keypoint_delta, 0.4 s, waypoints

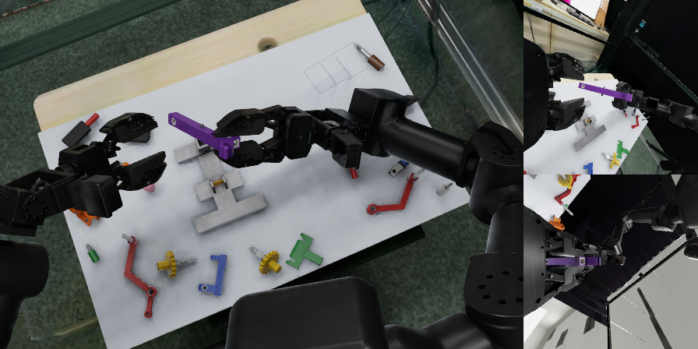R -59 801 289, -89 -37 -27, 6 -67 74, 20. L -170 809 293, 63 53 57, 19 60 -78, 44. Camera 1046, 1 96 28, 100 -1 0

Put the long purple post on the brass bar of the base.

R500500500501487515499513485 L512502528513505463545490465
